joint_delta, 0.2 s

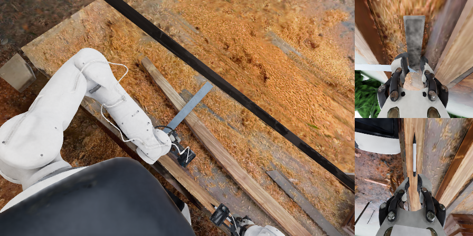R joints 20 -31 -54 -114 -46 -31 30, 275 -246 88, -6 20 -98, 98 20 -2, 20. L joints 27 -53 20 -108 59 11 -66, 291 150 23, 31 4 -95, -94 -12 -31, 29. Camera 201 -5 1071, 16 20 -97, 78 -62 0

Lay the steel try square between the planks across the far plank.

R500500500500500500500501 L500498500497502501500471
